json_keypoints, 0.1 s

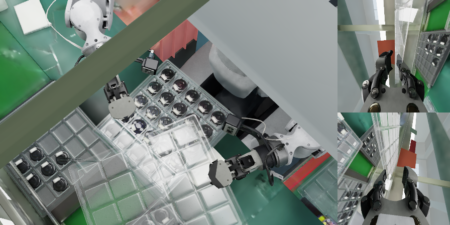R 391 -23 319, 33 91 -26, 9 24 97, 45. L 336 218 272, 94 -35 0, 0 -1 -100, 9. Camera 515 257 1150, -23 -25 -94, -73 68 0
{"right": {"points": [351.9, -132.1, 350.4, 388.4, -31.2, 287.6, 394.4, -15.3, 350.4]}, "left": {"points": [223.0, 260.0, 271.6, 335.6, 218.2, 257.4, 335.5, 218.4, 286.8]}}

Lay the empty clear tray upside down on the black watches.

{"right": {"points": [351.8, -132.0, 350.2, 388.3, -31.0, 287.5, 394.2, -15.1, 350.2]}, "left": {"points": [222.3, 259.2, 271.4, 334.6, 217.1, 261.2, 334.7, 217.2, 281.2]}}
